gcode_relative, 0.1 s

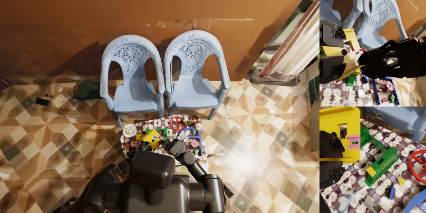R 316 -24 165, 29 35 -89, -61 -65 -45, 5. L 296 65 206, 68 -59 -43, -69 -34 -63, 18. Camera 35 -27 1405, 43 2 -90, 2 -100 -1

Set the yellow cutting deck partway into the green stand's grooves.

T1 G91 G1 X-3.6 Y-2.8 Z-5.3 A-2.2 B1.6 C4.0 S0.0
T2 G91 G1 X0.3 Y0.0 Z0.0 A0.0 B0.0 C0.0 S17.7
